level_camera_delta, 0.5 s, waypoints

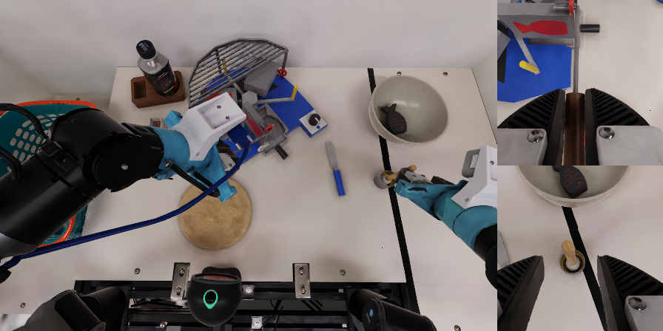R 342 444 111, 19 77 61, 95 0 -30, 46. L -40 414 148, 40 87 29, 59 0 -81, 15. Camera 588, 0 95 30, 100 0 0

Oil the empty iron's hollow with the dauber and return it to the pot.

R506536526501499500501 L500500500500500500485
